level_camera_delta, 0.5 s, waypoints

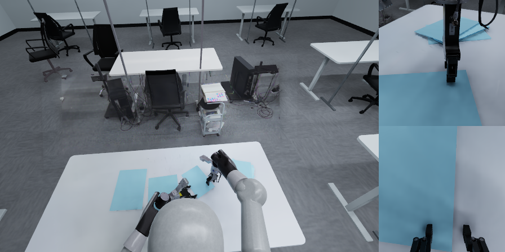R 134 1165 584, -11 99 -7, 82 13 55, 44. L -2 1169 517, 70 54 46, 55 0 -83, 69. Camera 1183, -1 71 70, 100 2 0

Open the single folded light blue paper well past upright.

R500499500501500499501 L510497508501500500500
